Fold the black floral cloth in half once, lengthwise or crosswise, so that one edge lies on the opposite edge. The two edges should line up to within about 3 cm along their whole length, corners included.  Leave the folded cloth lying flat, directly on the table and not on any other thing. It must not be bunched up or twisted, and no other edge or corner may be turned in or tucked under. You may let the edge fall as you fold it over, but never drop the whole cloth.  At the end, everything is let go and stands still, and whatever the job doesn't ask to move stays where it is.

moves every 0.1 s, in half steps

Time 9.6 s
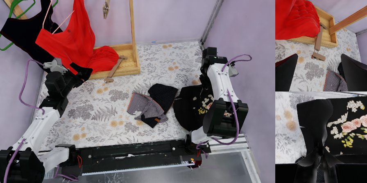C561 R588689357547587514520505402009 L429669372517527595577437505087

R524450420516490500491
R524464420514490497492
R526472422516490498492
R525478428514490497492
R525484430516490496492
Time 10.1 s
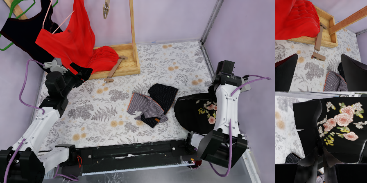C561 R592686340545587521519514403009 L429669372517527595577437505087

R524492434516488496492
R522502438515488495492
R522510440513488495492
R521516446513486495492
R519520454513484495492
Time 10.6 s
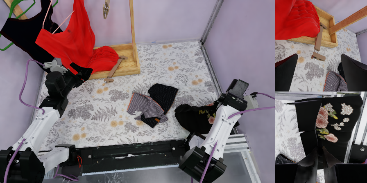C561 R596691323544587523516518403009 L429669372517527595577437505087

R520528458513484493492
R519534466513482491492
R519536474513482491492
R517534488513482491492
R516528504515480491492
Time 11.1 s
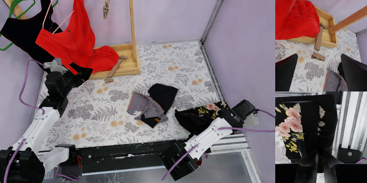C561 R599701311544587524515519403009 L429669372517527595577437505087

R515522511515480489492
R513518511511482491492
R511514509509484491492
R509516507505488492492
R508518505503490494492
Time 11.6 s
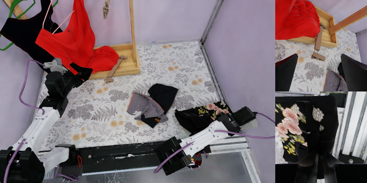C561 R600705311544584530519524405009 L429669372517527595577437505087

R508520503501490494492
R506524499500492496492
R506526497500492496492
R504524496498494496492
R504522496496494496492
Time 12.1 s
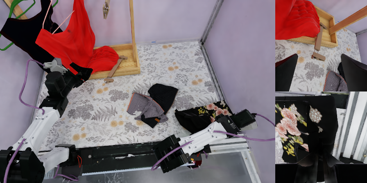C561 R600706312544583533521526406009 L429669372517527595577437505087

R504518496494494495492
R504518496494494495492
R504516496494494497492
R504516496494494497492
R504516496494494497492
R504516496494494497492
R504516496494494497492
R504516496494494497492
R504516496494494497492
R504516496494496497492
R504516496494496497492
R504516496494496497492
R507516491494496497514
R507516485494496497511
R510508475494494497517
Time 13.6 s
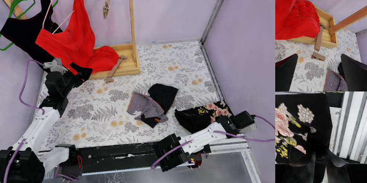C561 R600710309544585529519522404020 L429669372517527595577437505087

R512482479503492494507
R513448485505490492505
R511422495507486493500
R509384515507484491500
R503368526507486493500
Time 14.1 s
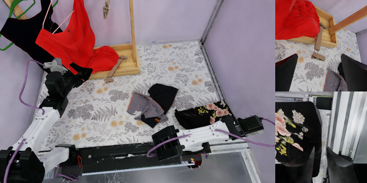C561 R603701304546585527518521404025 L429669372517527595577437505087

R490368543504488496540
R479376554504490498540
R478418540504496500540
R486454519504504502523
R492480501502508502518
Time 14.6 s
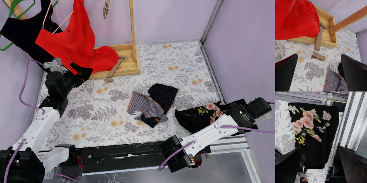C561 R600685312543584532525522406082 L429669372517527595577437505087

R498482500502506500507
R502480504504502496500
R503476506507502495500
R505474509507500493500
R505474509507500493500
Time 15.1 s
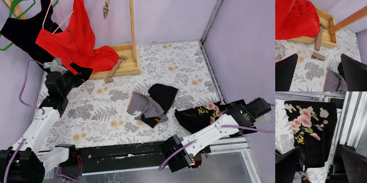C561 R600686311542586529522522405085 L429669372517527595577437505087

R505474507507500493500
R505474507507500493500
R505474509507498493500
R505474509507498493500
R505474509507498493500
R505474509507498493500
R505474511507498493500
R505474509507498493500
R503476508507498493500
R503480508507498495500
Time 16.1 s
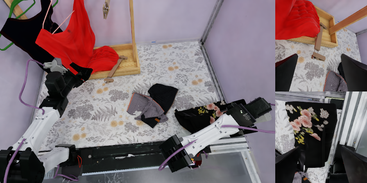C561 R600685311543585530522522405085 L429669372517527595577437505087

R503482508507498495500
R503482508505498494500
R503482508507498495500
R501482508507498495500
R503482506507498495500
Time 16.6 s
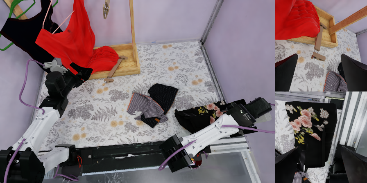C561 R600685311543585530522522405085 L429669372517527595577437505087

done
